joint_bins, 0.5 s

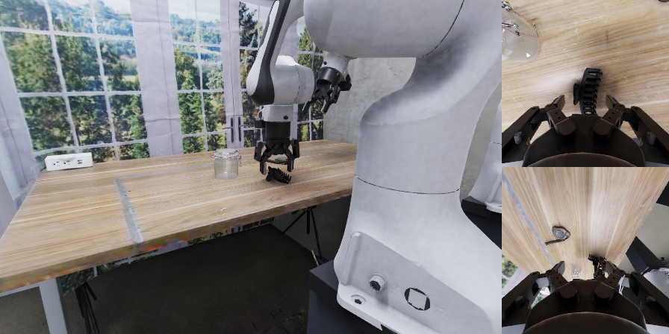R joints 7 8 -7 -125 39 126 20, 542 -153 211, 0 50 -87, -100 0 0, 85. L joints -36 23 14 -136 -13 157 -45, 465 73 34, -1 0 -100, -19 -98 0, 85. Camera -155 570 250, 81 -52 -25, -54 -84 0

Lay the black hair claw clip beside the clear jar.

128 128 128 128 128 128 128 255 127 128 129 128 127 128 129 255
